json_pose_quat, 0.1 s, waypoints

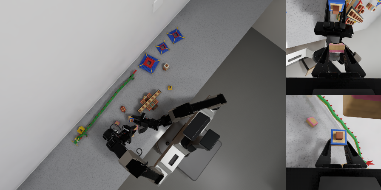R 376 166 87, 89 42 -17, 41 -60 68, 31. L 315 203 170, -10 -75 -65, 47 -61 63, 31. Camera 294 142 1303, 11 -12 -99, -75 -67 0
{"right": {"position": [0.376, 0.166, 0.087], "rotation": [0.104, 0.630, 0.434, 0.635], "gripper": 0.031}, "left": {"position": [0.315, 0.203, 0.170], "rotation": [0.391, 0.886, 0.200, -0.147], "gripper": 0.031}}

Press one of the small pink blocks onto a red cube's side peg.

{"right": {"position": [0.372, 0.145, 0.114], "rotation": [0.051, 0.643, 0.470, 0.603], "gripper": 0.000}, "left": {"position": [0.315, 0.204, 0.170], "rotation": [0.389, 0.887, 0.200, -0.147], "gripper": 0.000}}
